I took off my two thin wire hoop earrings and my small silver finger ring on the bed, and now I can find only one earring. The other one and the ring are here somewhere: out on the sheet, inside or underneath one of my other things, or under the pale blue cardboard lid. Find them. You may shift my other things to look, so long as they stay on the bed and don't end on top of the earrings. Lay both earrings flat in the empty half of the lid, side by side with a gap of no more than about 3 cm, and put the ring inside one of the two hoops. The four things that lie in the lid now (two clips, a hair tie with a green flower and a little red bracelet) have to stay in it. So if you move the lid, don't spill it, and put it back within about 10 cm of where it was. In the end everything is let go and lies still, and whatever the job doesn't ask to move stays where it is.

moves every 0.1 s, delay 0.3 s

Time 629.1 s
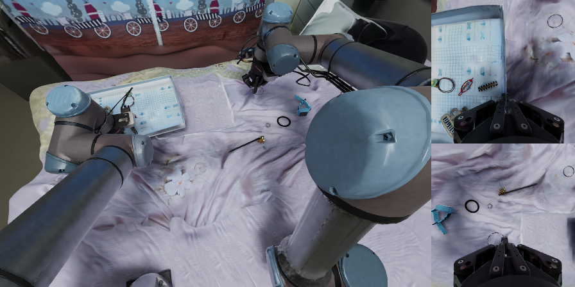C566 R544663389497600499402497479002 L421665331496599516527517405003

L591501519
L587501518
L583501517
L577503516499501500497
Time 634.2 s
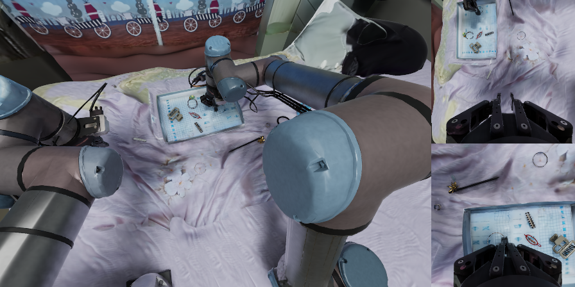C566 R502679376498600500402498479002 L417636308497599514524514404024

R499519499 L498497499
R500515500 L498498500
R500511500 L499498500
R500507500
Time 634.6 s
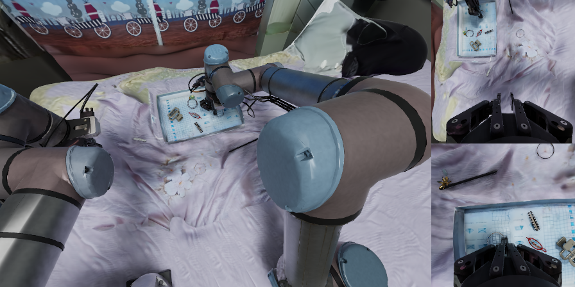C566 R501686376498600500402498479002 L414635307497599514524514404024

R500505500
R500503500
R500502500
hold
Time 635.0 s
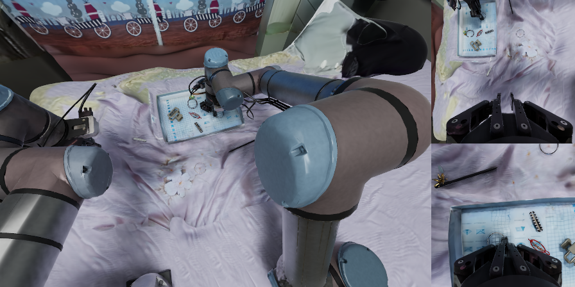C566 R501688376498600500402498479002 L414634307497599514524515404024

hold
hold
hold
hold
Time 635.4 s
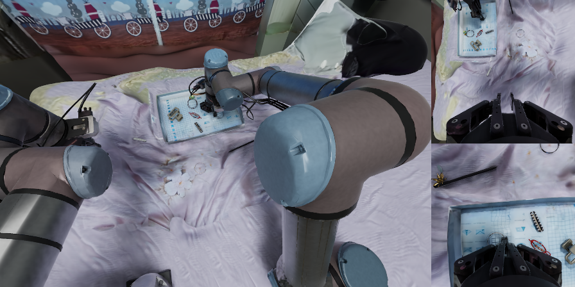C566 R501689376498600500402498479002 L414634307497599514524515404024

hold
R500500500500500500514
R500500500500500500510
R500500500500500500510
R500500500500500500510
R500491500
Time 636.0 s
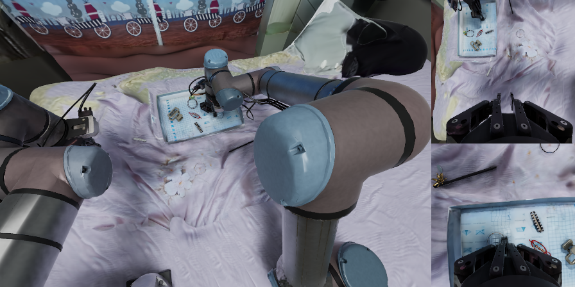C566 R501689376498600500402498479002 L414634307497599514524515404024

R500482500500499500500
R500464495500494500500
R499447491500489500500
R496444468500483500500
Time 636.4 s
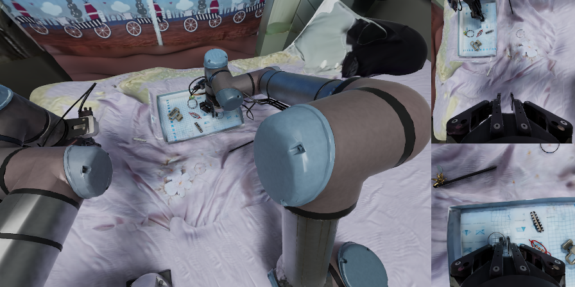C566 R501689375498600499402498479012 L414634307497599514524515404024

R493445446500479500500
R490459424499476500500
R487473409499473500500
R486485400499472500500
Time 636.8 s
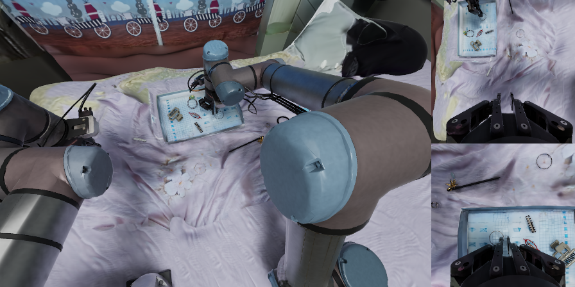C566 R501679373498600499404498471012 L414634307497599514524515404024

R485492396499471500500
R485496397499472500500
R486499399499473500500
R487500410499477500500
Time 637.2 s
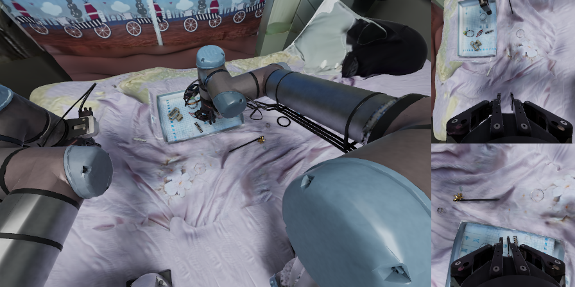C566 R498671353498600498413498452012 L414634307497599514524515404024

R489502420499481501500
R492504438500487501500
R494507453500492501500
R496506470500495500500
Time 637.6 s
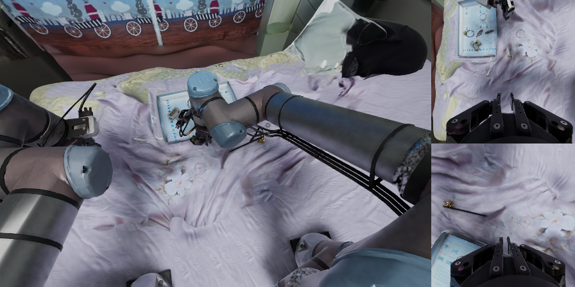C566 R494670329499600497425497433012 L414634307497599514524515404024

R497504482
R499502491
R499500495
R500500498
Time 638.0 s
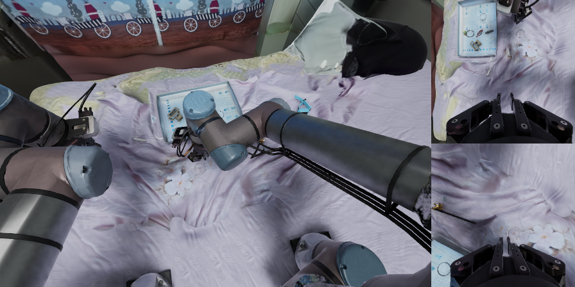C566 R492672316499600497432497427012 L414634307497599514524515404024

hold
hold
hold
hold
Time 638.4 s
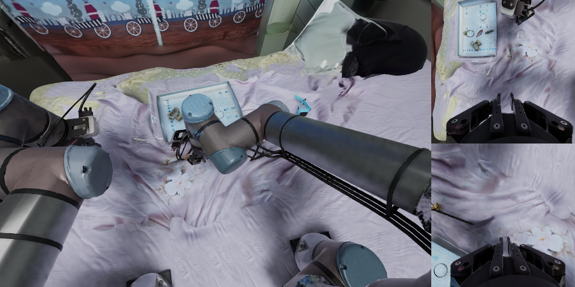C566 R492672315499600497432497427012 L414634307497599514524515404024

hold
R499508500
R499517499
R498524498
R498531498
R498530498
R499529498
R499525498
R500521499
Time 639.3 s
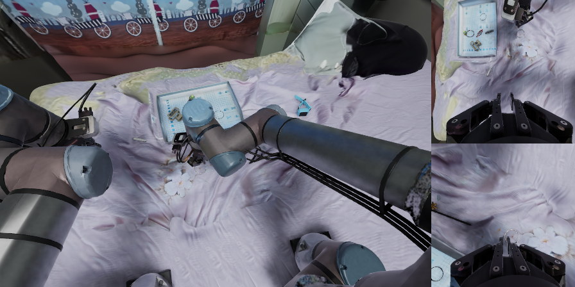C566 R492677315499600497432497427012 L414634307497599514524515404024

R500516499
R500512499
R500510499
R500508499
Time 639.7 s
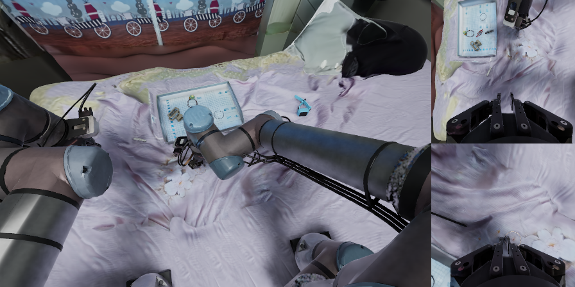C566 R491682314499600497432497427012 L414634307497599514524515404024

R500506499
R500505499
R500503499
R500503500
